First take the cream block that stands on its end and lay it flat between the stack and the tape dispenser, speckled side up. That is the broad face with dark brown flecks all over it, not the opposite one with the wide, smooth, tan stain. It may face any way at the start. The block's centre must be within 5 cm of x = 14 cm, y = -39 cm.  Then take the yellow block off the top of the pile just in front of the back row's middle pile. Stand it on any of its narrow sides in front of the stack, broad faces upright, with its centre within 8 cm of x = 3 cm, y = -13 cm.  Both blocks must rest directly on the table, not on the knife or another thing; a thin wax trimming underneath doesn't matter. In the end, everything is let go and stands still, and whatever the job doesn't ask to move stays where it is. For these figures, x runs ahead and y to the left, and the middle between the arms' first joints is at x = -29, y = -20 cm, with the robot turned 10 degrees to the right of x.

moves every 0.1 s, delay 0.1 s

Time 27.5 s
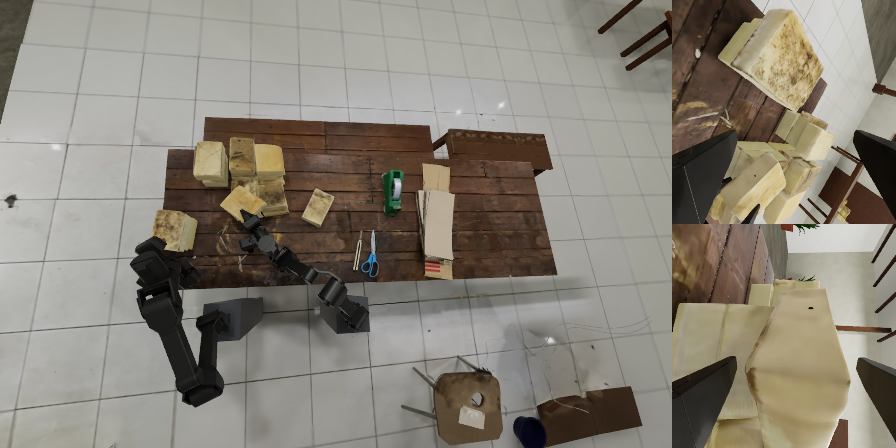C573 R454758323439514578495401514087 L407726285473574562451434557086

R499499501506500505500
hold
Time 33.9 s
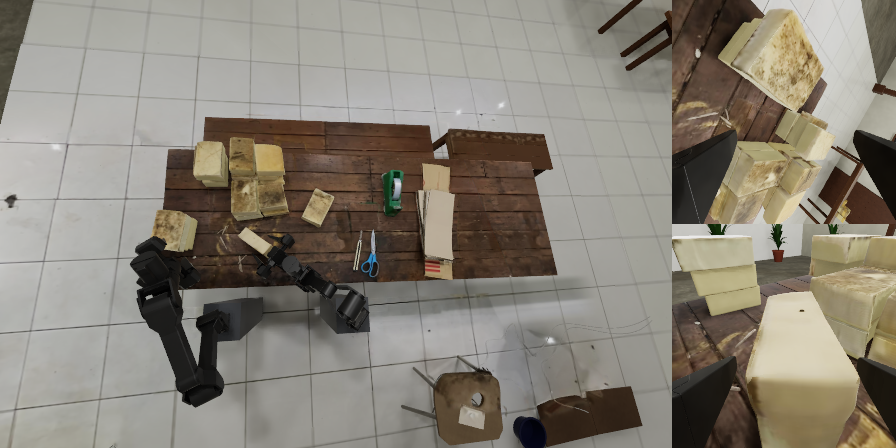C573 R466768291421529553557505582087 L407726285473574562451434557086

hold
hold
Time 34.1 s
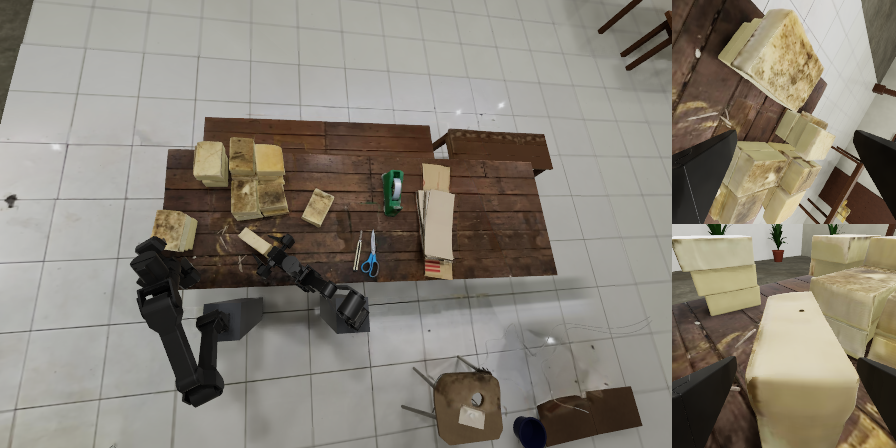C573 R466768291421529553557505582086 L407726285473574562451434557086

R504498497
R508495494
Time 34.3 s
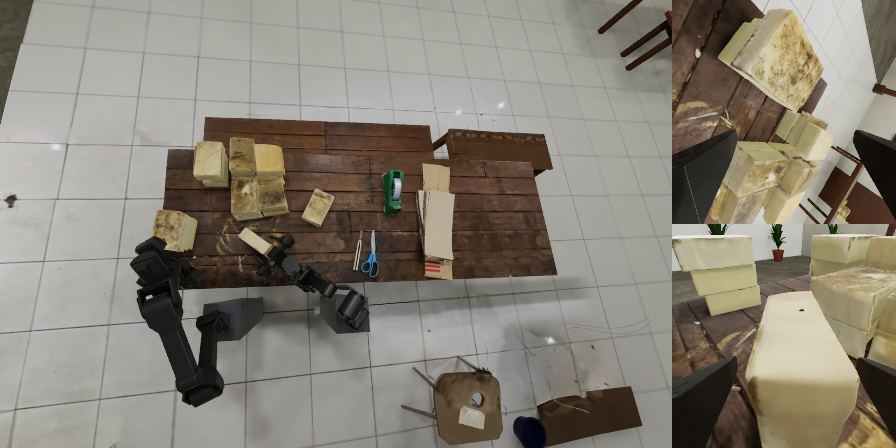C573 R467768291421529553557505582086 L407726285473574562451434557086

R518487488
R527480483
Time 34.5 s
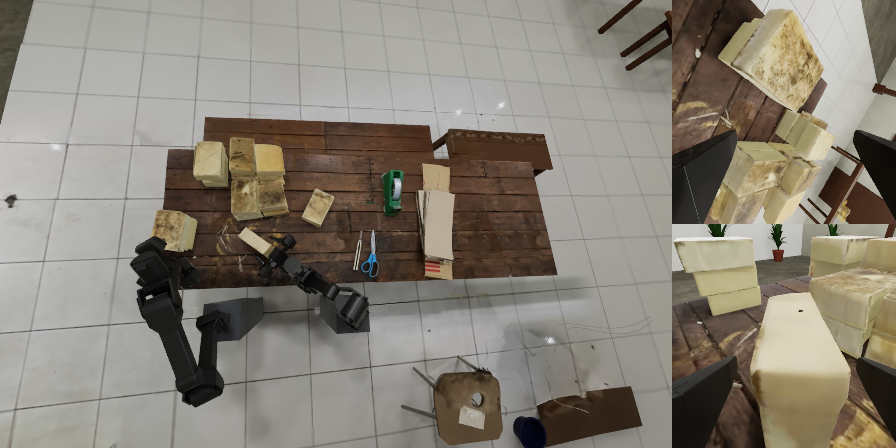C573 R469766290421529553557505582086 L407726285473574562451434557086

R531478481
R531477482500501500500
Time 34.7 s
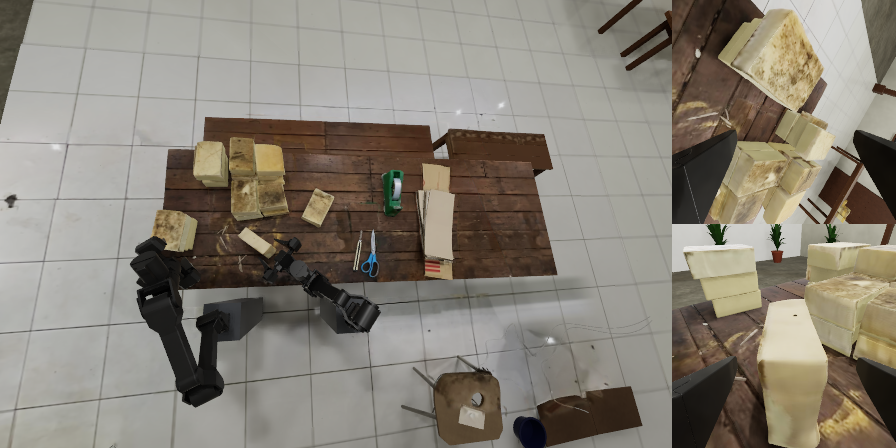C573 R475762286421529554557506582086 L407726285473574562451434557086

R526479485
R523482489499502499500
